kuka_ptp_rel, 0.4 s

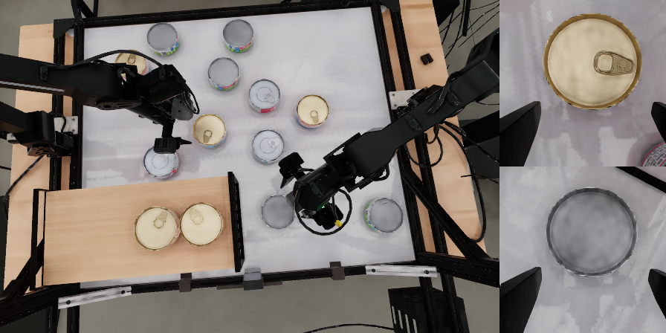R joints 30 97 54 -20 0 0, -191 -129 67, -23 40 -89, 86 50 0, 79. L joints 6 89 47 -21 7 14, 14 115 69, -8 -45 -89, -98 17 0, 78. Camera -231 -22 789, 18 -1 -98, -8 -100 -1

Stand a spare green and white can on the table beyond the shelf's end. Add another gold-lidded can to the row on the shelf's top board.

R: PTP_REL {A1 -0.01, A2 8.64, A3 0.83, A4 7.95, A5 -0.60, A6 -0.73}
R: GRIP(79.3)
L: PTP_REL {A1 -1.21, A2 8.13, A3 0.63, A4 7.72, A5 -0.59, A6 -1.45}
L: GRIP(78.7)
